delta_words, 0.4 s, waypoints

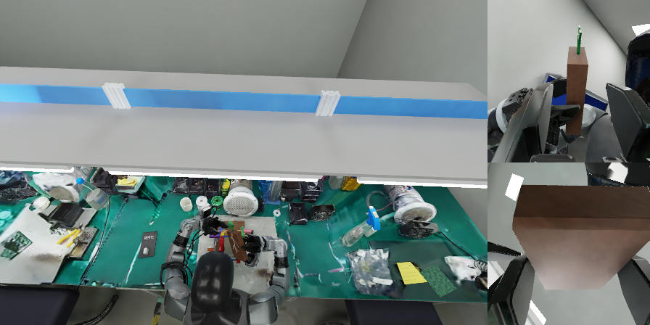R -3 742 233, -74 -63 -24, 66 -61 -43, 57. L -68 745 290, 68 -60 -42, -69 -32 -65, 42. Camera 1090, 2 76 64, 100 -2 0

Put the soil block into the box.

R right 1 up 3 near 4 ccw 1 tipleft 1 close 41 L right 11 up 10 near 8 tipaway 0 open 1
